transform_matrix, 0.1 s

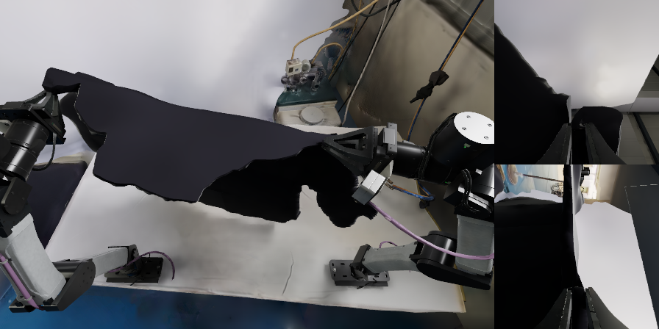R 102 -155 630, 26 96 0, -4 1 100, 9. L 227 408 623, 100 3 1, -1 2 100, 9. Camera -173 -12 992, 54 1 -84, 1 -100 -1
right matrix: -0.964 -0.039 0.263 0.102 0.263 0.014 0.965 -0.155 -0.042 0.999 -0.003 0.630; gripper: 0.009
left matrix: -0.025 -0.011 1.000 0.227 1.000 0.015 0.026 0.408 -0.016 1.000 0.010 0.623; gripper: 0.009

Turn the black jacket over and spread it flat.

right gripper: 0.000
left matrix: -0.025 -0.011 1.000 0.227 1.000 0.015 0.026 0.408 -0.015 1.000 0.011 0.624; gripper: 0.000
